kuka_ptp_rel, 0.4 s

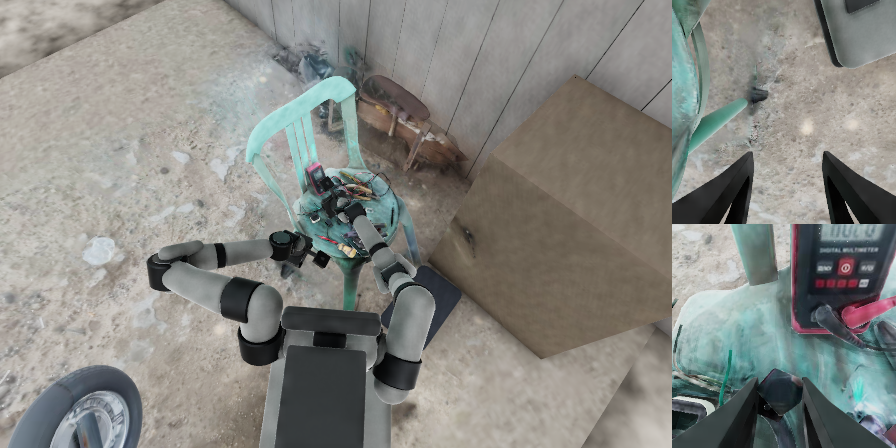R joints -26 -3 -31 -64 6 36 -18, 602 75 40, 50 52 -69, 71 -70 -1, 27. L joints -59 64 -81 -134 -18 41 -64, 316 135 133, 0 -1 -100, -93 36 0, 43. Camera -173 -9 1319, 47 2 -88, 9 -100 2

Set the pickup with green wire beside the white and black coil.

R: PTP_REL {A1 -2.32, A2 -0.76, A3 -1.57, A4 6.45, A5 -4.83, A6 -7.59, A7 -9.58}
R: GRIP(21.6)
L: GRIP(43.5)
